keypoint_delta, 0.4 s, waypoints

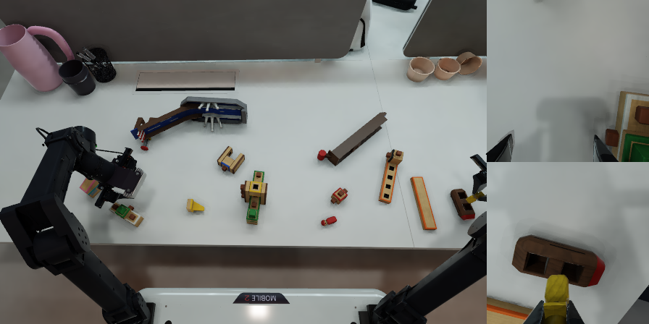R 595 780 288, -1 100 -2, 38 -1 -92, 17. L -341 779 327, 40 92 -3, -39 14 -91, 55. Camera 865, -4 89 46, 100 4 0

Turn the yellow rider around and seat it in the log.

R500492504512500489486501518 L482486485470503487483512492
